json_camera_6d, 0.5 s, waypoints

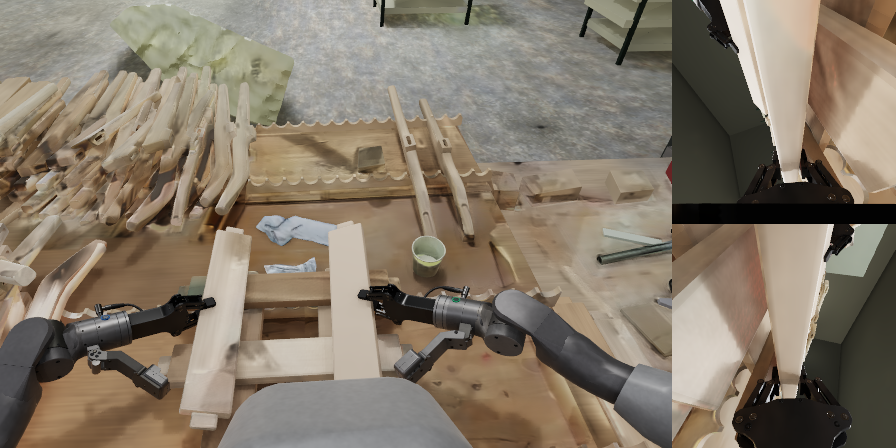R 57 142 858, -85 -8 52, -32 -71 -63, 21. L -237 155 848, 81 -14 58, -31 73 60, 21. Camera 790, 0 -76 -65
{"right": {"position": [0.057, 0.142, 0.858], "rotation": [-0.418, 0.697, -0.582, -0.316, -0.712, -0.626], "gripper": 0.021}, "left": {"position": [-0.237, 0.155, 0.848], "rotation": [0.507, 0.664, -0.550, -0.308, 0.735, 0.604], "gripper": 0.021}}

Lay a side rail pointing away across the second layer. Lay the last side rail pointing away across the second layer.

{"right": {"position": [0.056, 0.145, 0.860], "rotation": [-0.417, 0.699, -0.581, -0.313, -0.711, -0.630], "gripper": 0.052}, "left": {"position": [-0.236, 0.158, 0.851], "rotation": [0.509, 0.664, -0.548, -0.303, 0.734, 0.608], "gripper": 0.052}}
